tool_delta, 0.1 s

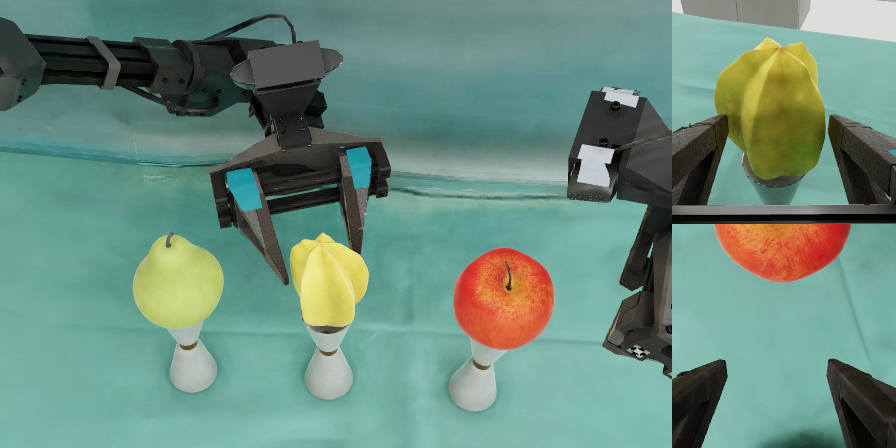R 207 511 337, -30 94 18, 39 -5 92, 54. L -12 551 409, 24 14 -96, -97 1 -24, 55. Camera 715, 0 78 63, 100 0 0

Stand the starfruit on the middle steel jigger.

R500500500500500500501 L506501486500500500502
